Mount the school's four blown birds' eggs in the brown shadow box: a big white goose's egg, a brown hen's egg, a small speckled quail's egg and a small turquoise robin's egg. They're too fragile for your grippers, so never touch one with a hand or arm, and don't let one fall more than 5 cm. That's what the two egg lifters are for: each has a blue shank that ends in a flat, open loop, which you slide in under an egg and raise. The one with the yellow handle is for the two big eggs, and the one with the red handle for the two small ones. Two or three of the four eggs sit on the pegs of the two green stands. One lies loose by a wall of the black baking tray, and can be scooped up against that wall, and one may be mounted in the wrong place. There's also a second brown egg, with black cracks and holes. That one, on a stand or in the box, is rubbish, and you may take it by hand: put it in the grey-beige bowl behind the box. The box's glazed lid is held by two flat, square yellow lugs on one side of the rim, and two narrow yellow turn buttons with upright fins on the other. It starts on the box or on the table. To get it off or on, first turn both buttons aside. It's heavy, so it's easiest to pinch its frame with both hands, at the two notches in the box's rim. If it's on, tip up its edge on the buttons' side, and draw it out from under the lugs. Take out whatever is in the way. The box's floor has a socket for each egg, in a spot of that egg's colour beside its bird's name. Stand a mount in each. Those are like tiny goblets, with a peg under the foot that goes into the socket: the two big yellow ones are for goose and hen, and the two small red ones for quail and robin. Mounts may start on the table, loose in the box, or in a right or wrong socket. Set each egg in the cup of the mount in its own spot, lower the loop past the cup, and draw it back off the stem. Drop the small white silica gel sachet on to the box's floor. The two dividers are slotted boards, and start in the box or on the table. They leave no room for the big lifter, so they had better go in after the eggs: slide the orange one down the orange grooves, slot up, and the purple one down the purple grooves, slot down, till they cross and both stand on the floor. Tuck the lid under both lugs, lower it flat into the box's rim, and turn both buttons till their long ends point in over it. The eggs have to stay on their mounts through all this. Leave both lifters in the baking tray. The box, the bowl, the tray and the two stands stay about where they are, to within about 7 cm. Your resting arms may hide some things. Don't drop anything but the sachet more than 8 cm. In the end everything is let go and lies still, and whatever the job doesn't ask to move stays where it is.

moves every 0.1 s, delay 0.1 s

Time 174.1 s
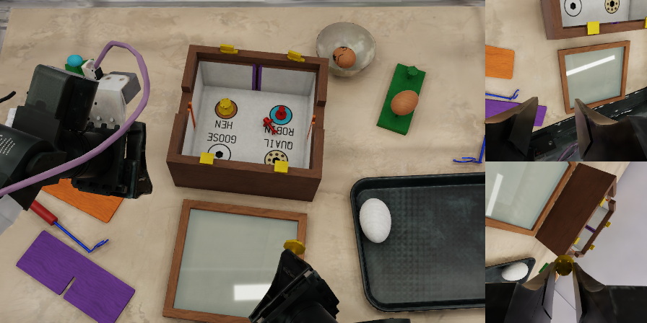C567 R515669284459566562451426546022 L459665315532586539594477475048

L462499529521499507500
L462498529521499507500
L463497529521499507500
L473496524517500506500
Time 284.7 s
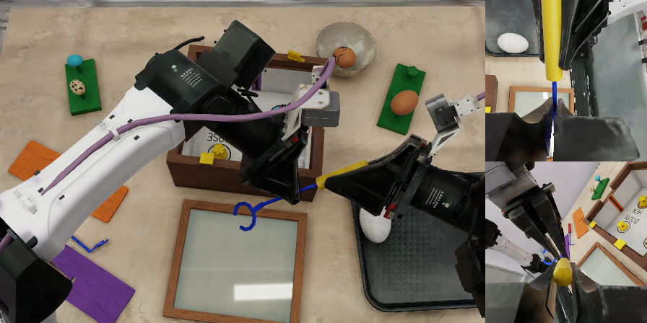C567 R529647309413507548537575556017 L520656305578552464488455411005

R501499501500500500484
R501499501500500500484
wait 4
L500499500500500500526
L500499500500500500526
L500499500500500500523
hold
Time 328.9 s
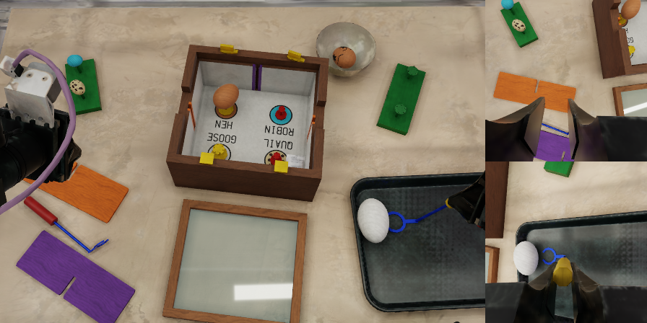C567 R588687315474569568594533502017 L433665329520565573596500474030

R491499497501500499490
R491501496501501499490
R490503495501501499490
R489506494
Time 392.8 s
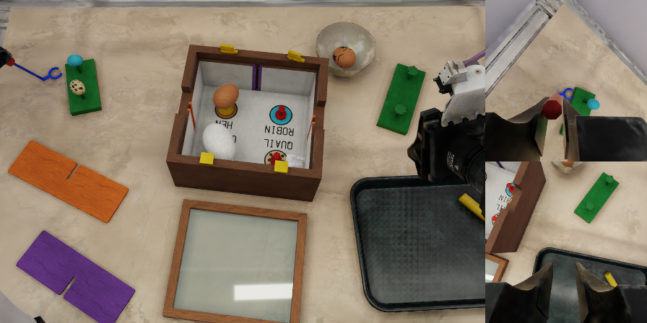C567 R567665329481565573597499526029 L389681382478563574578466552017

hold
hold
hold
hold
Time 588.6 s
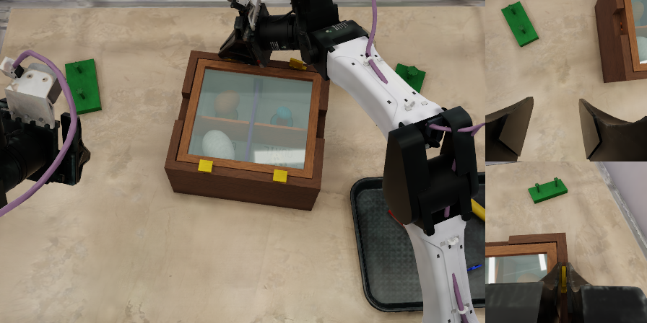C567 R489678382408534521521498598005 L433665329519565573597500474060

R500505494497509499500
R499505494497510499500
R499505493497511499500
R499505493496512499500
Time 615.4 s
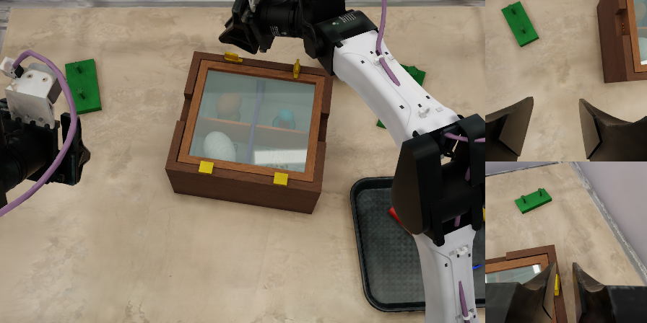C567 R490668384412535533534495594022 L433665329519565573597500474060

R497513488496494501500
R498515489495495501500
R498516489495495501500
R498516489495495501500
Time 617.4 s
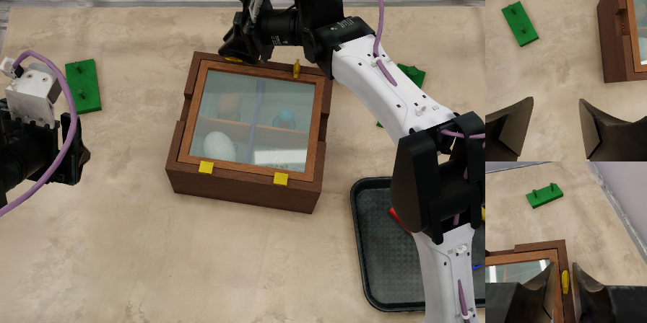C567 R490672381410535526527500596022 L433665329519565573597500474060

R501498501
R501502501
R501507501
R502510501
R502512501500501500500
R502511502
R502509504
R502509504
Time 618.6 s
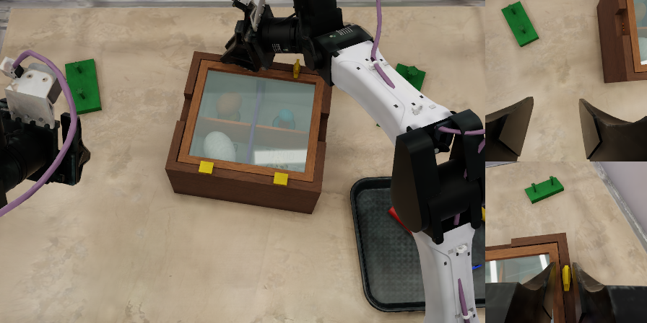C567 R491677380410536525527501596022 L433665329519565573597500474060

R501503503
R501504503
R501504503
R501504502
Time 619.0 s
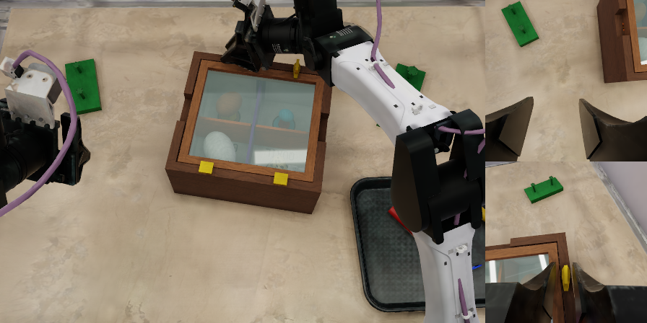C567 R491677381410535526528500596022 L433665329519565573597500474060

R500503501
hold
hold
hold
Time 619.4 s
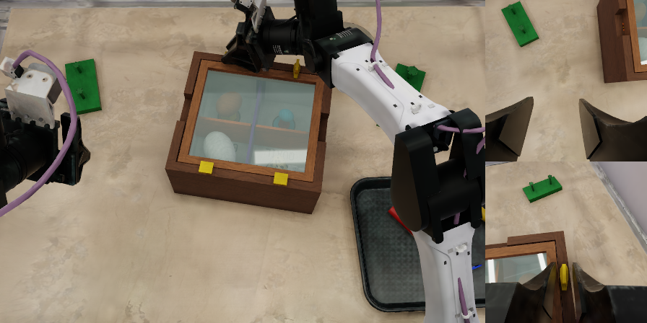C567 R491678381410535526528500596022 L433665329519565573597500474060

hold
R500500500500501500484
R500500500500501500484
R500500500500501500489
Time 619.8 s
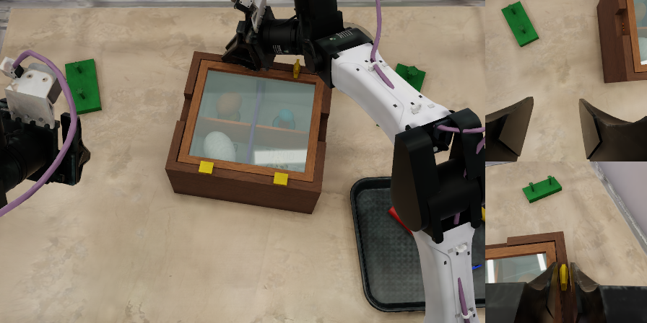C567 R491678381410535526528499596011 L433665329519565573597500474060

hold
hold
R501499501
R501499501500501500507
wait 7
R499500498
R497501494499501499500
R498501495499503499500
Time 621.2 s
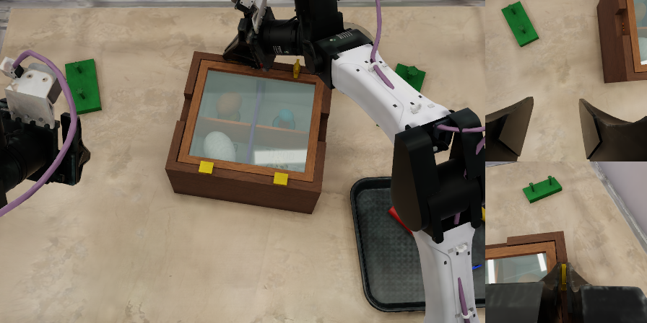C567 R491679381410534526528500596005 L433665329519565573597500474060

R498501495499505499500
R498501495498506498500
R498501495498507498500
R498501495497508498500
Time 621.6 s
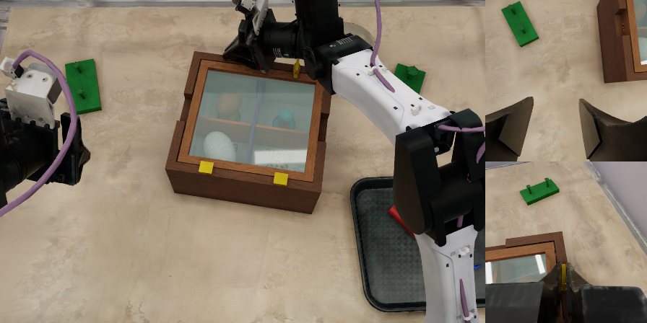C567 R491679381410533530531499595005 L433665329519565573597500474060

R498501495498509498500
R497502494497509498500
R497502494497510498500
R497502494497511498500
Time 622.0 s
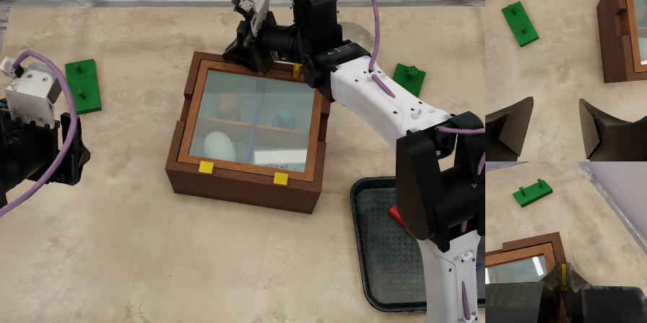C567 R491679382413533537539499592005 L433665329519565573597500474060

R497502494497511498500
R496501494497512498500
R496501493497513498500
R495501493497514498500
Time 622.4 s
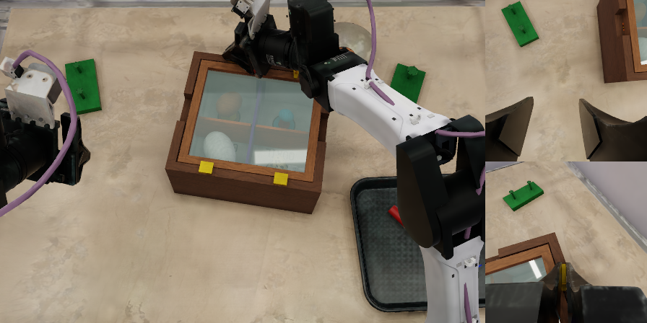C567 R491679382418533546549499587005 L433665329519565573597500474060

R495501494497515499500
R495501494498516499500
R495501495498516499500
R494500495498517499500
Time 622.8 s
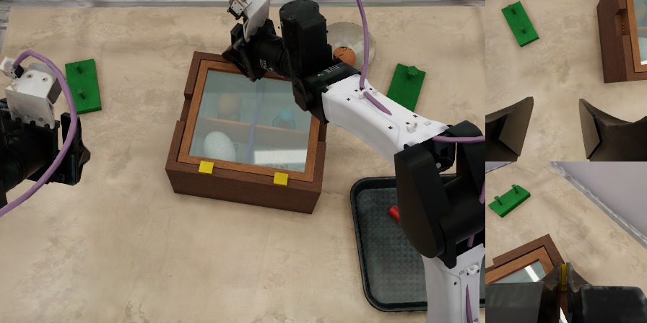C567 R491679382426533559562499579005 L433665329519565573597500474060

R494500495498517500500
R493499495498518500500
R493499496499519500500
R493498497499519500500
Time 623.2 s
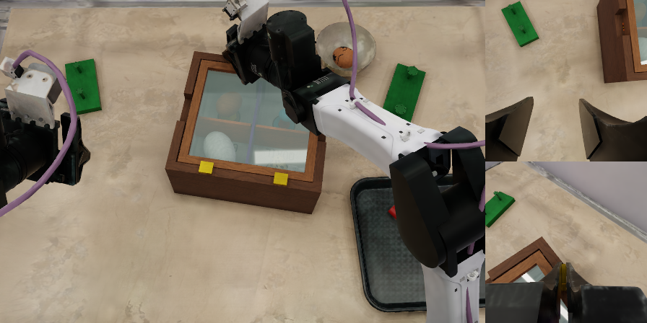C567 R492679383438534571575499566005 L433665329519565573597500474060

R493498497499520501500
R493497498500519501500
R493497498500519502500
R493496499500519502500
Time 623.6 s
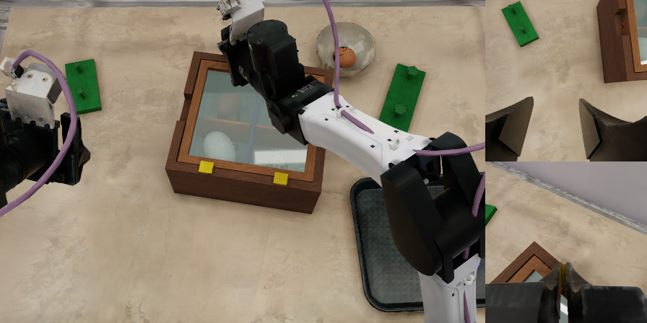C567 R492679383454534582587499550005 L433665329519565573597500474060

R493496499500519502500
R493495500500519502500
R493495500499518501500
R494495501499517501500
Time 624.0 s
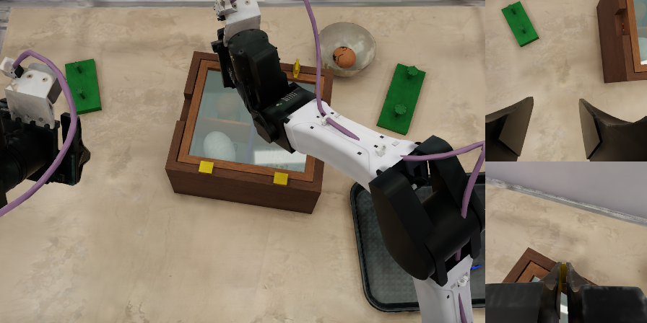C567 R492679383470533589595499532005 L433665329519565573597500474060

R495495501499517501500
R495495501500516502500
R495495501500515502500
R495495501500514502500
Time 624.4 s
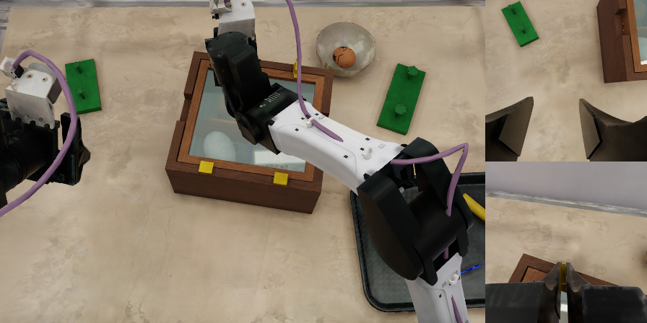C567 R493679383485534593599499516005 L433665329519565573597500474060

R495495501500513502500
R496495501500512502500
R496495502500512502500
R497495501500511502500
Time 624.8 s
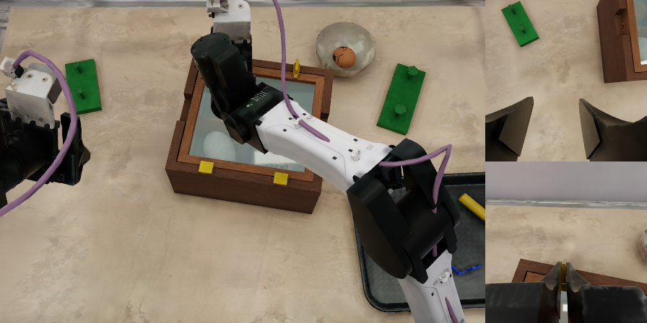C567 R493679383497534594600500503005 L433665329519565573597500474060

R497495501500510501500
R497496501500509501500
R497496501500509501500
R498496501500508501500
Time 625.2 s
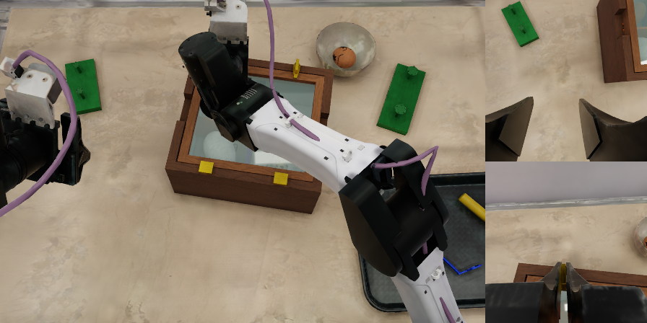C567 R493679383506534594600500494005 L433665329519565573597500474060

R498496501500508501500
R499497500500506501500
R501498499499506500500
R501498499500504500500
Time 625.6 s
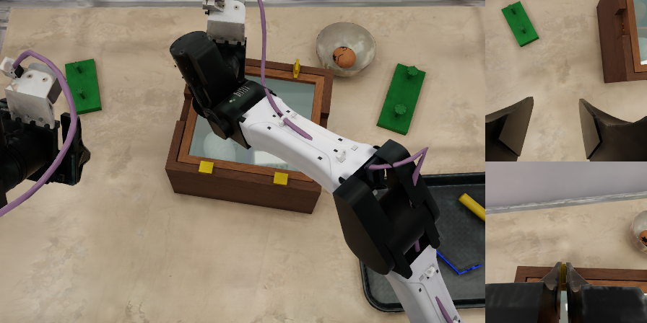C567 R494679383512534593599500488005 L433665329519565573597500474060

R501498500500504500500
R501498500500503500500
R501498500500503500500
R501498499500503500500
R501498500500503500500
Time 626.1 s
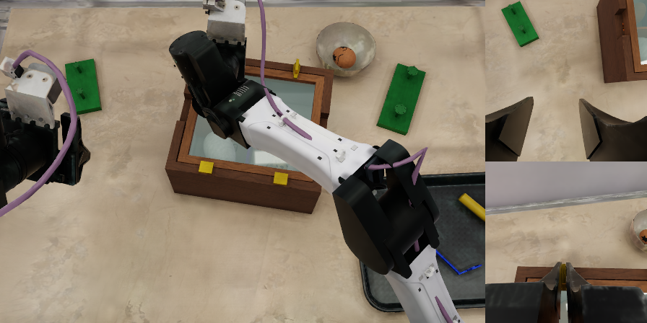C567 R494679383512534593599501487005 L433665329519565573597500474060

R501498500500503500500
R501498500
hold
hold
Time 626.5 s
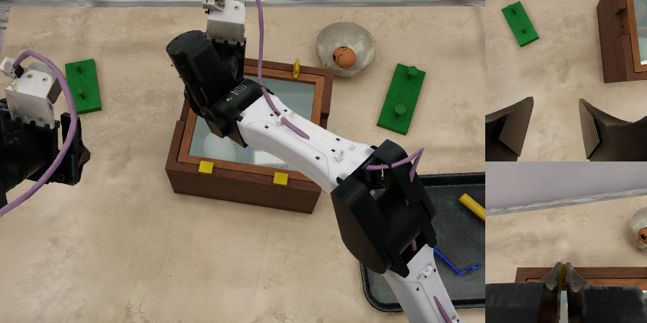C567 R494679383514534593599501485005 L433665329519565573597500474060

hold
hold
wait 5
R500499500500500499519
R500498500500500499519
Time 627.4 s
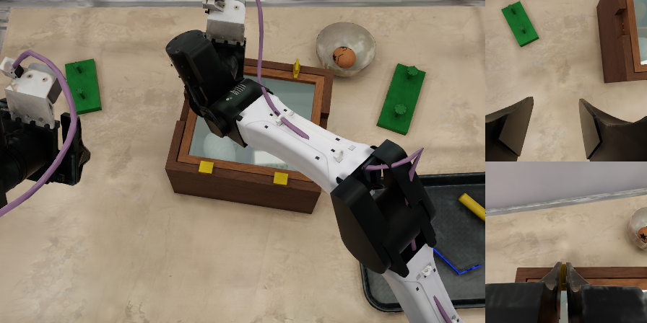C567 R494679383515535593599501484007 L433665329519565573597500474060

R499498500500500500515
R497499500
R496499501
R496500501
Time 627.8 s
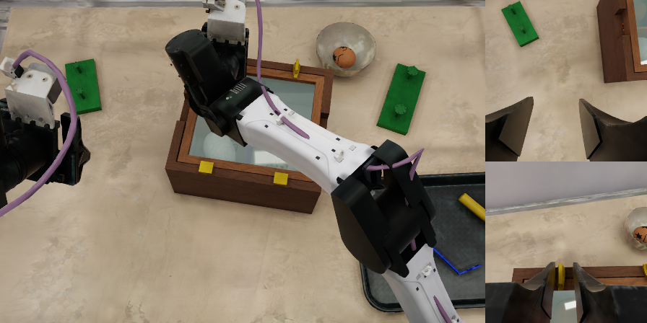C567 R495678383516535592599499483023 L433665329519565573597500474060

R496500501
R497500501
R497500501
R497500501
R497500500
R497500500
R497500500
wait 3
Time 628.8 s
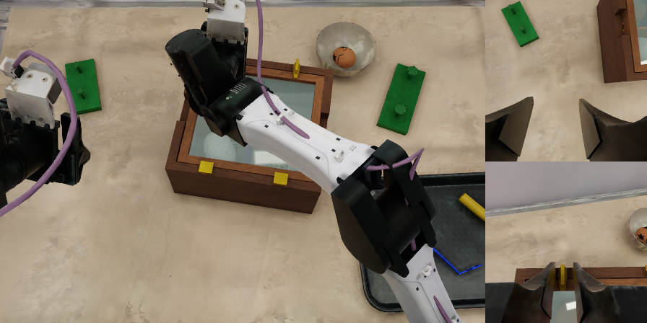C567 R494678383515534593599500484023 L433665329519565573597500474060

hold
R500492500
R500482500
R500469499
R502461498
R509460495498500498536
R515461492497500497536
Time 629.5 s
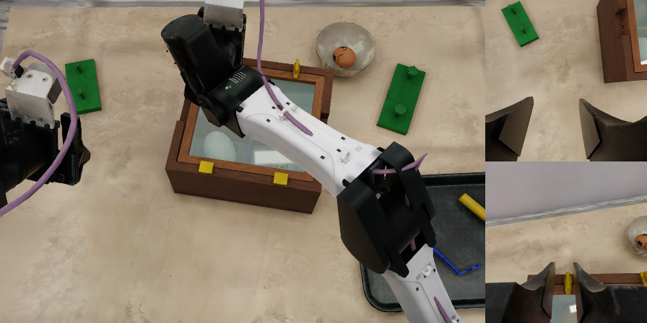C567 R493669385514533593599503484028 L433665329519565573597500474060

R528472483495498497526
R539474475494497497500
R545473472496497499500
R549471472497496500500
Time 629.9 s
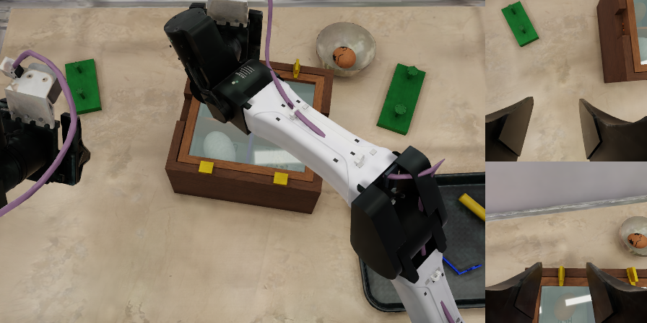C567 R496666380512537592599500487059 L433665329519565573597500474060

R549476474497496500500
R545485474497495499500
R544488473497495499500
R543488472497494499500
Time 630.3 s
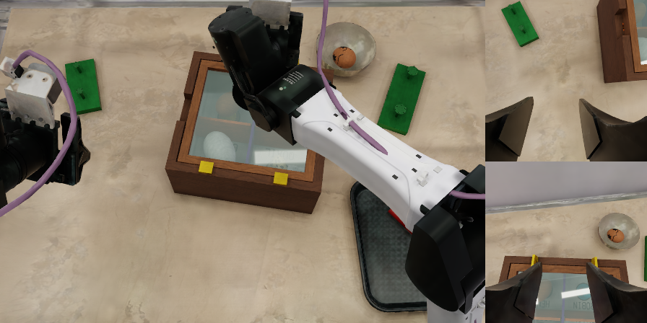C567 R509660373510541591599500489059 L433665329519565573597500474060

R542487473497494499500
R543485473497494499500
R544486472497494499500
R543491471496494498500
